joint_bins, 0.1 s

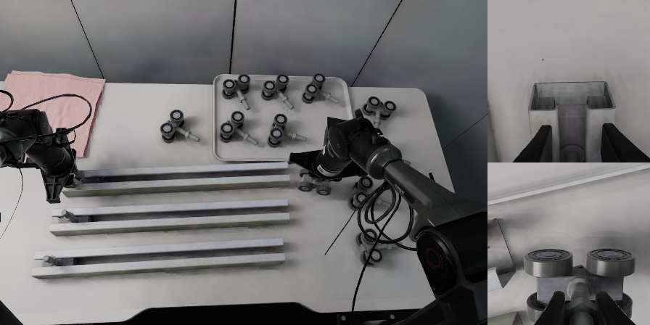R joints 16 106 -67 -6 51 31, 345 -228 91, 10 -4 -99, -20 -98 2, 18. L joints 5 113 -69 -1 50 -88, 353 335 54, 0 0 -100, 100 5 0, 30. Camera 28 22 843, 42 -9 -90, -3 -100 9

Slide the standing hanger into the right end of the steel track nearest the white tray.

129 130 127 128 127 131 39 128 128 128 128 128 127 77
